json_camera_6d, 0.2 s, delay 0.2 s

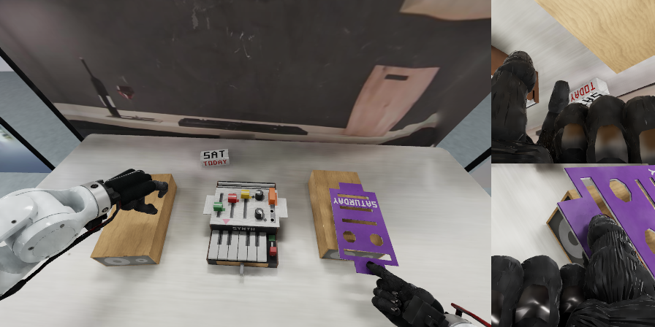R 280 222 455, -25 -72 65, 0 -67 -74, 0, tips 5 -135 176, -4 -155 177, -4 -125 121, 9 -128 111, 20 -126 100. L -237 104 539, 43 63 65, 9 -74 66, 32, tips 0 120 187, -4 168 185, 1 124 124, 13 124 111, 23 124 101. Camera 613, -1 -67 -74
{"right": {"position": [0.280, 0.222, 0.455], "rotation": [-0.968, 0.188, -0.166, -0.003, -0.672, -0.740], "gripper": 0.000, "thumb": [0.005, -0.135, 0.176], "index": [-0.004, -0.155, 0.177], "middle": [-0.004, -0.125, 0.121], "ring": [0.009, -0.128, 0.111], "little": [0.020, -0.126, 0.100]}, "left": {"position": [-0.237, 0.104, 0.539], "rotation": [-0.898, 0.230, 0.375, 0.087, -0.742, 0.665], "gripper": 0.032, "thumb": [0.000, 0.120, 0.187], "index": [-0.004, 0.168, 0.185], "middle": [0.001, 0.124, 0.124], "ring": [0.013, 0.124, 0.111], "little": [0.023, 0.124, 0.101]}}

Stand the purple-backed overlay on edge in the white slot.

{"right": {"position": [0.262, 0.184, 0.450], "rotation": [-0.904, 0.413, -0.113, -0.150, -0.552, -0.820], "gripper": 0.000, "thumb": [0.005, -0.135, 0.176], "index": [-0.004, -0.155, 0.177], "middle": [-0.004, -0.125, 0.121], "ring": [0.009, -0.128, 0.111], "little": [0.020, -0.126, 0.100]}, "left": {"position": [-0.237, 0.104, 0.539], "rotation": [-0.898, 0.230, 0.375, 0.088, -0.741, 0.665], "gripper": 0.035, "thumb": [0.000, 0.120, 0.187], "index": [-0.004, 0.168, 0.185], "middle": [0.001, 0.124, 0.124], "ring": [0.013, 0.124, 0.111], "little": [0.023, 0.124, 0.101]}}
